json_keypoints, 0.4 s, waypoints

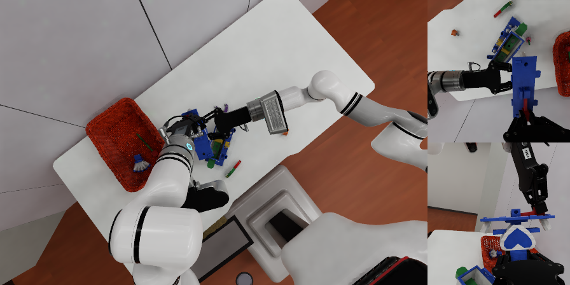R 473 46 228, 34 92 -21, 92 -27 28, 30. L 502 64 322, 43 -36 -83, 35 91 -21, 9. Camera 381 80 825, 8 -6 -100, -61 -79 0
{"right": {"points": [433.1, -63.8, 253.3, 450.4, 53.1, 220.9, 496.4, 39.5, 235.0]}, "left": {"points": [450.3, 106.7, 421.8, 507.0, 77.5, 319.0, 496.5, 50.6, 325.2]}}

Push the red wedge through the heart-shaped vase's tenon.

{"right": {"points": [433.7, -63.9, 254.4, 465.1, 48.7, 225.8, 483.5, 43.3, 231.4]}, "left": {"points": [440.2, 109.6, 418.0, 494.9, 76.1, 316.0, 487.9, 57.9, 320.2]}}
